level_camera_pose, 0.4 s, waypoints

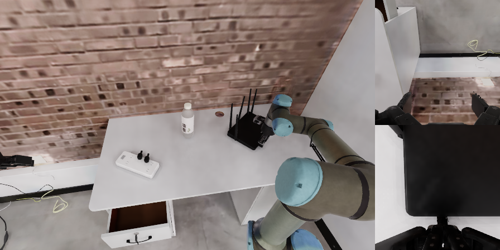R 416 800 688, -3 100 3, 67 0 74, 1. L -617 576 398, -6 88 48, -99 1 -14, 88. Camera 817, 0 69 73, 100 0 0
R604700422497600503567500574001 L346644350494588548401501486088

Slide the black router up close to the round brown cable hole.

R602700423496600503569500572000
